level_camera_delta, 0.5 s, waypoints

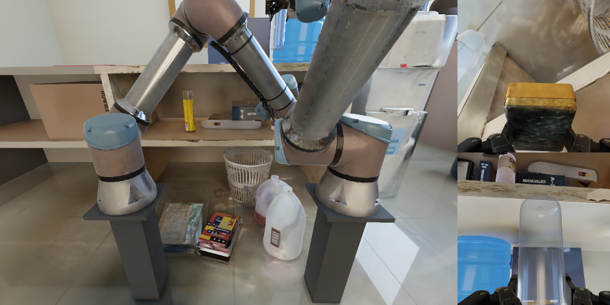R 187 -185 859, -7 31 95, -100 0 -7, 53. L 353 279 948, 43 77 47, -74 0 68, 59. Camera 333, 0 38 92, 100 1 0

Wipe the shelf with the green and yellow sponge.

R500500500500500500460 L564500534501501500460
